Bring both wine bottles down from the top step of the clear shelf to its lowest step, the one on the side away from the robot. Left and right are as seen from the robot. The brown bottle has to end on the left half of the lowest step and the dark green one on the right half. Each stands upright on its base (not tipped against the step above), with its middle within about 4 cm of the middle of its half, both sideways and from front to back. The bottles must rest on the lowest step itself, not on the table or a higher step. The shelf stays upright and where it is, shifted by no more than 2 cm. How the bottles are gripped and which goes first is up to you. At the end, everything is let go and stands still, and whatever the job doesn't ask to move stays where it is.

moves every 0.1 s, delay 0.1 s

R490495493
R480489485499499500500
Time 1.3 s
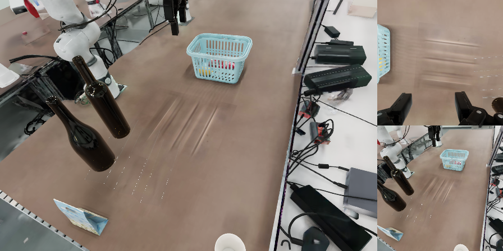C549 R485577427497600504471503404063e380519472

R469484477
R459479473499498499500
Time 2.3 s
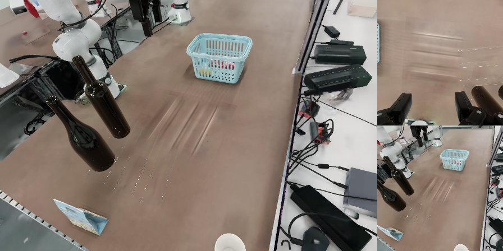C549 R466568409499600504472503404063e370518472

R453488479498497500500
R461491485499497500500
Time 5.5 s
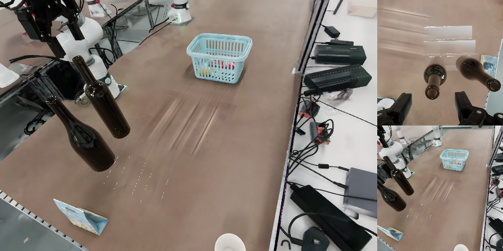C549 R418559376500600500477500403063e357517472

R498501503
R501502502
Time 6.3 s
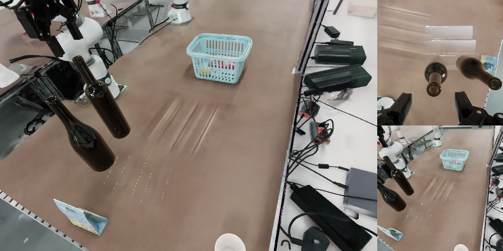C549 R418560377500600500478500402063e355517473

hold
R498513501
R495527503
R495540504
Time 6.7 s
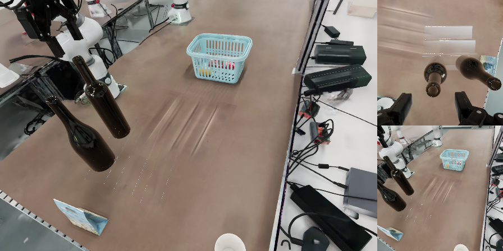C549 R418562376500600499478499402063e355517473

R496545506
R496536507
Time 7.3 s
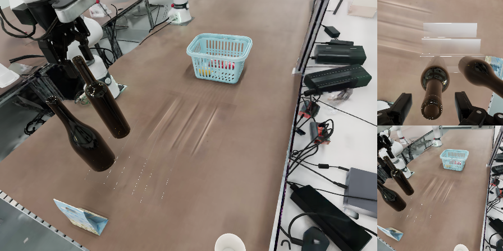C549 R418577377499600500480499402063e351518475

R495503502
R495499501
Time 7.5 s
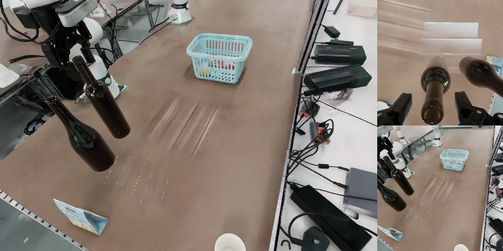C549 R418578378499600500480499402063e351518475

R496498500
R496499500500503499460
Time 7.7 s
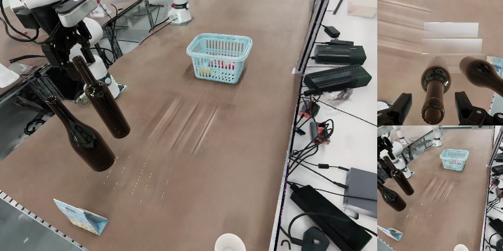C549 R417578378499600499479499402063e350518476

R496499500500502499460
R497500500500501500460
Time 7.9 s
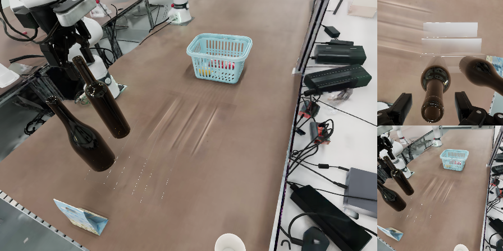C549 R417578377500600499478499402052e350518476

R499500501500501500460
R501500501500500500460
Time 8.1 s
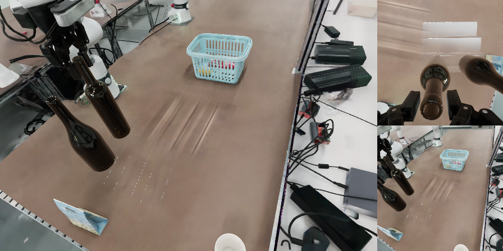C549 R416578377500600499477499403029e350518476

R501500501500500500472
R501500500500500500472
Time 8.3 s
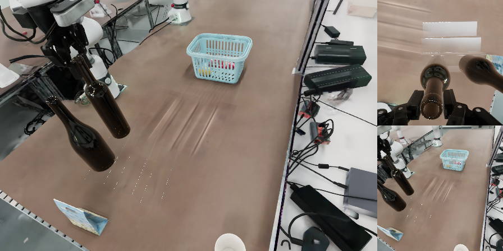C549 R416578378500600499477499403029e350518476

R501500500501500500472
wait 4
R501486500
R501472500
R501472500
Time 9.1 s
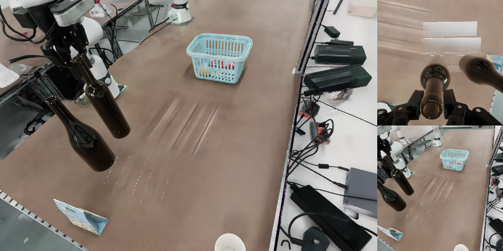C549 R416577378500600500477499403029e350518476

R502475499
R504483499
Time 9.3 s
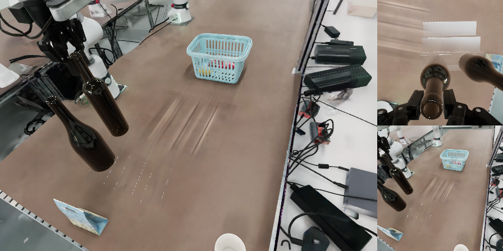C549 R416573378500600499477499403029e350518476

R504489499
R505493499
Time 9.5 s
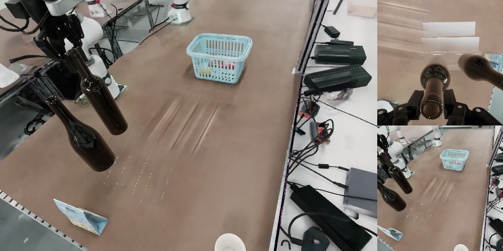C549 R415572378500600499477499403029e350518476

R505496498
R505499498
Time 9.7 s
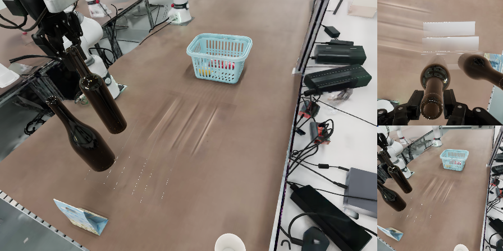C549 R416571378500600499477499403029e350518476

R504501498
R502501499
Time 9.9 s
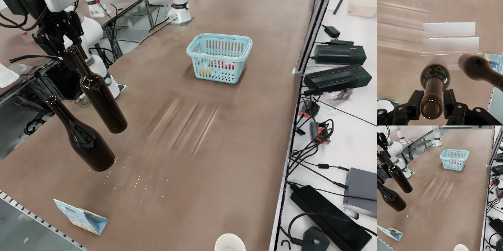C549 R417571378499600500477500403029e351517475

hold
hold
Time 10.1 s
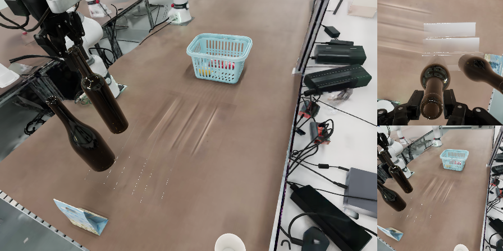C549 R417571377499600500477500403029e352517475

R498499501
R498500501
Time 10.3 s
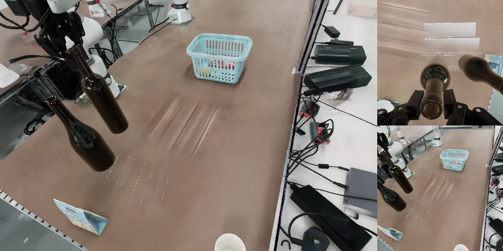C549 R417571377499600500477500403029e352517475

hold
hold
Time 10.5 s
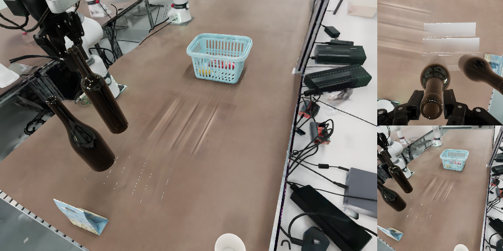C549 R417571377499600500477500403029e352517475

hold
hold
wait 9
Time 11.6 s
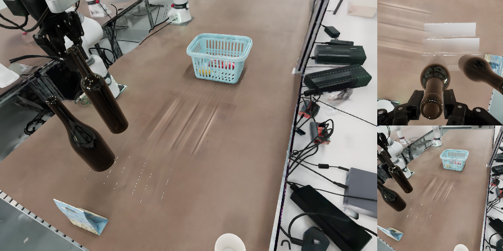C549 R417571377500600500477500403029e352517475

R514500498
R528499494
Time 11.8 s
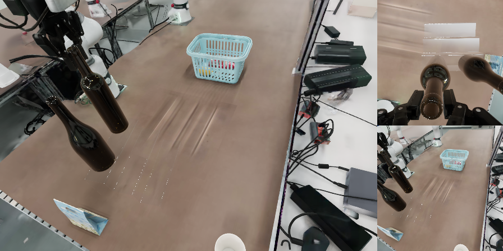C549 R417571378500600500478500403029e352517475

R541499489
R550499482
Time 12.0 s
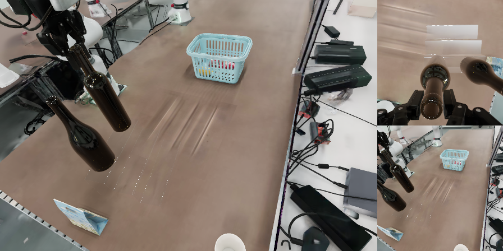C549 R421570379502600501480502402029e353517474

R552499476498502502490
R554501471498503503490
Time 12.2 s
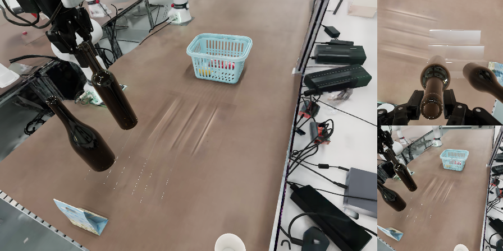C549 R427570379503600502480502402029e356517472

R555502470498503503490
R553502471498503503490
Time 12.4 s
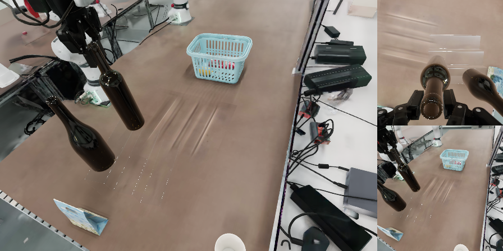C549 R434570377502600501481502402029e362517470

R553507472498503503490
R552512473498504503490
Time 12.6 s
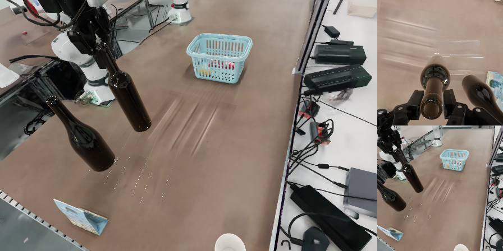C549 R441571375502600501481501402029e368518467

R549515474499504503490
R546523475499503502490
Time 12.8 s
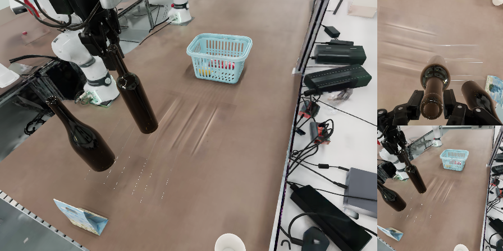C549 R448572374502600501480502402029e373519465

R544530475498503502490
R540533477498503502490
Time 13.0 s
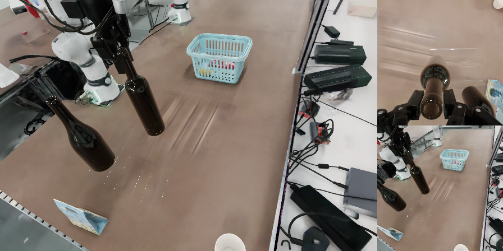C549 R453575372502600501480502402029e378520463

R531540480498503502490
R524546483499503502490
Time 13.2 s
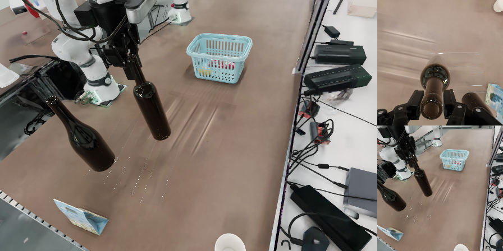C549 R458580370501600501480501402029e381522461

R517547485499503501490
R510550489499503501490
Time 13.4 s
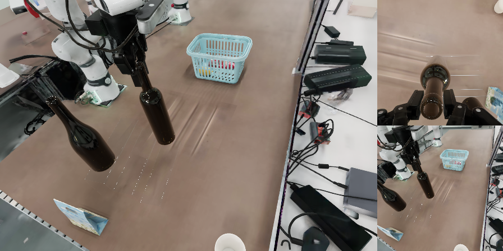C549 R461586369500600500480500402029e384522460

R506548492
R503544494
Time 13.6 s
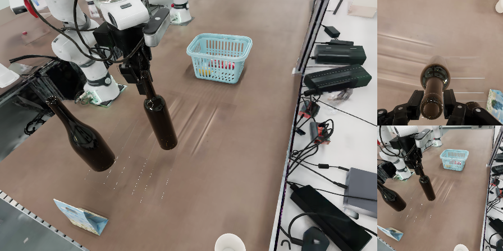C549 R461592368500600500480500402029e384523460

R502538495
R502530495
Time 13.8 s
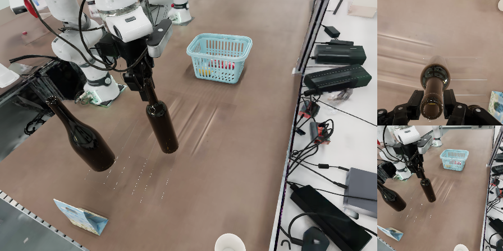C549 R461597368500600500479500402029e384523460

R503525495
R503522495
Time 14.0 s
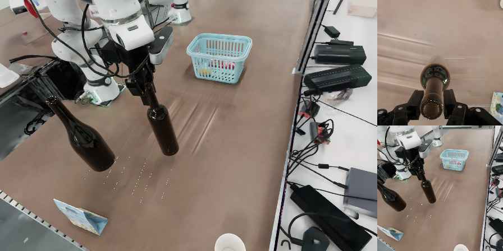C549 R461600368500600500479500402029e384523460

R503520495
R503518495
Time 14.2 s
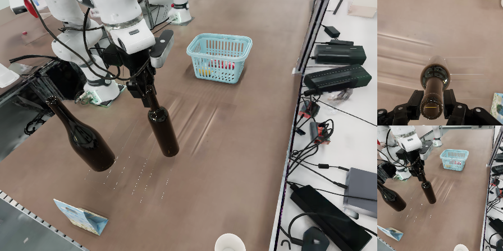C549 R461602368500600500479500402029e384523460

R503518495
R503517495
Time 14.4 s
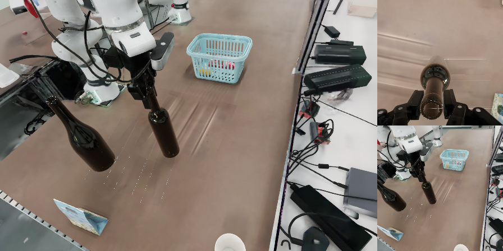C549 R461603368500600500479500402029e384523460

R503516495
R503515495
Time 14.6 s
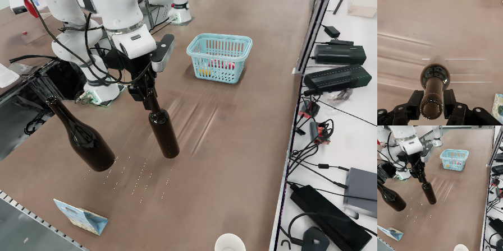C549 R461605368500600500479500402029e384523460

R503514495
R503513494500502500522
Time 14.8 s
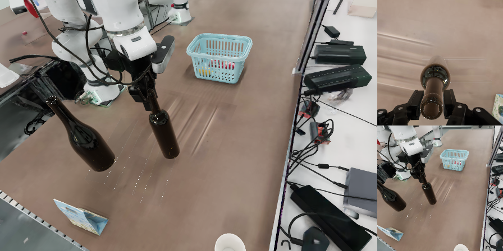C549 R461605368500600500479500402029e384523460

R504511494500502500522
R504510494500502500522
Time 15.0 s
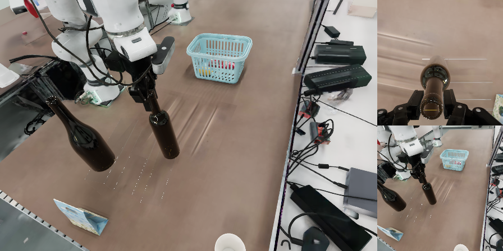C549 R461606368500600500479500402034e384523460

R503510494499502500517
R503510494500502501508
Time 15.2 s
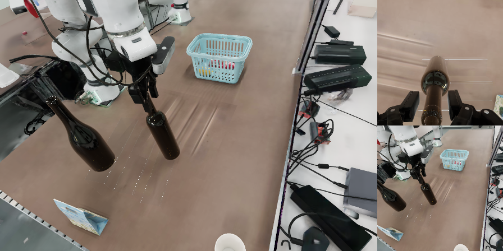C549 R461606368501600500479500402051e384523460

R502510494
R502510495
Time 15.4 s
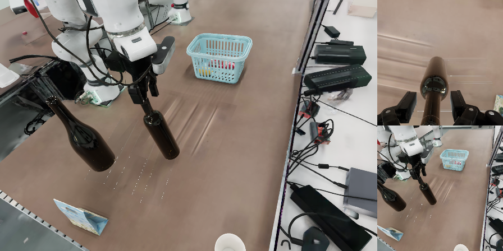C549 R461606368501600500479500402051e385523460

R501510495
R501508495
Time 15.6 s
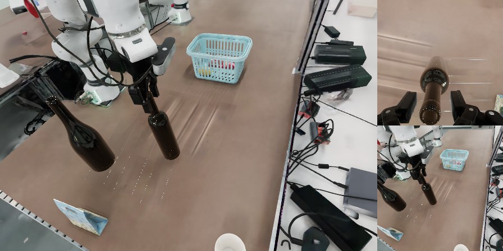C549 R462607368500600500478500402051e385523460

R501505496
R501501497
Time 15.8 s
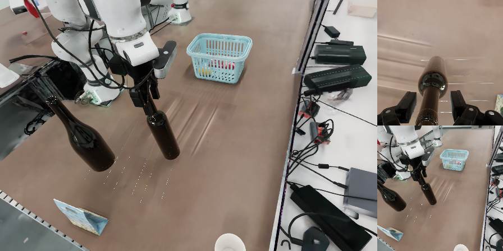C549 R462609367499600500478500403051e386523459

R501498498
R501496499
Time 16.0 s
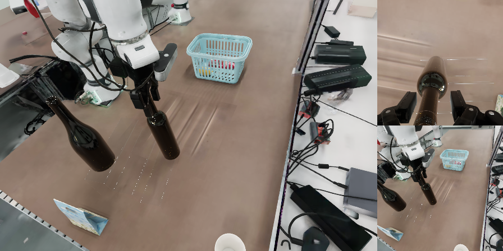C549 R462609367499600500477500403051e386524459

R501496499
R500498500
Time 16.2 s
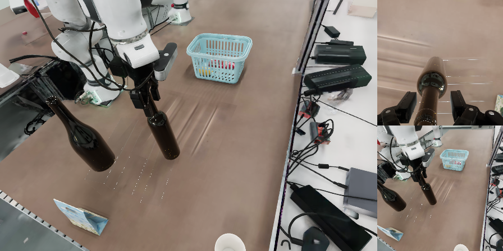C549 R462608367500600500477500403051e386524459

hold
hold
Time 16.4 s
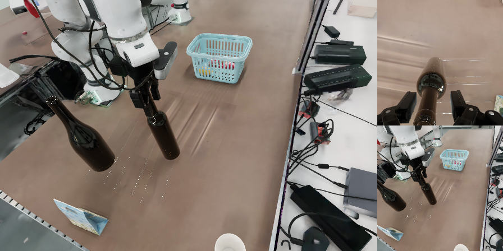C549 R462608367500600500477500403051e386524459

hold
hold
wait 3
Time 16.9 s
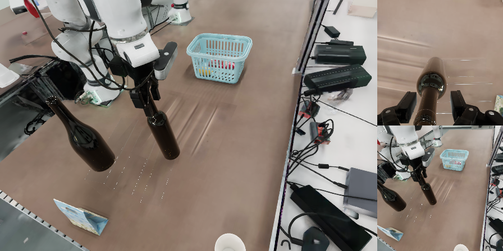C549 R462608367500600500477500403051e386524459

R500482501500500500513
R500465500500500500513
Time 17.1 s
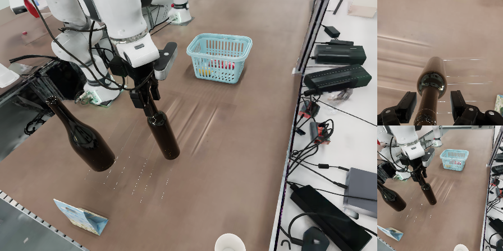C549 R462608367499600500477500403051e386524459

R495443497499500500512
R490429495
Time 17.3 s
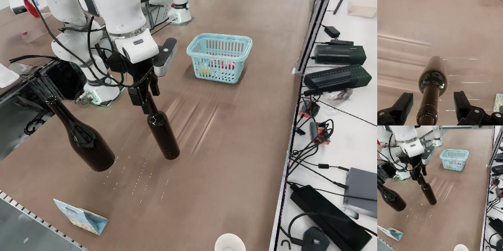C549 R462602367499600501478501403064e386524459

R473428488
R459431483
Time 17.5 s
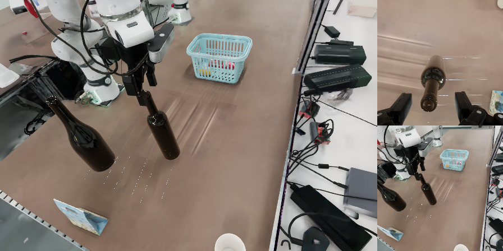C549 R461591366499600501477501403063e386524458

R444441477
R434450474
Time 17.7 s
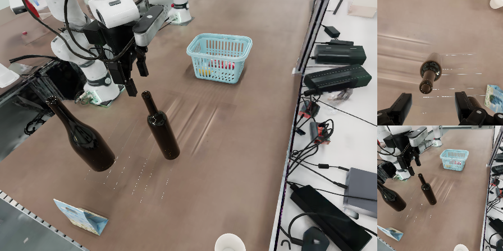C549 R454581363500600501476501403063e384523458

R437462476
R444471479
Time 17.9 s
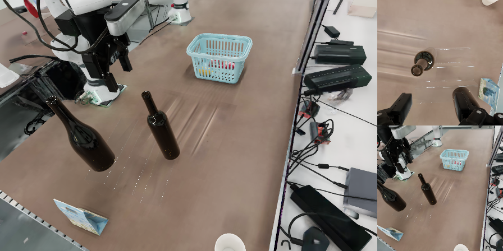C549 R444575358500600501476501403063e382523457

R451477483
R464484488
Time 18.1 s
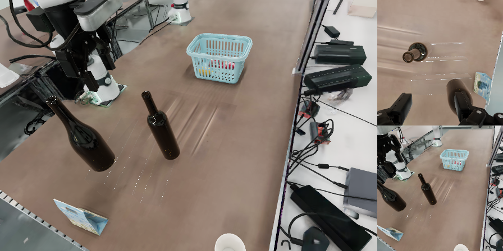C549 R437571355500600500475500403063e380523456

R464486489
R461487487
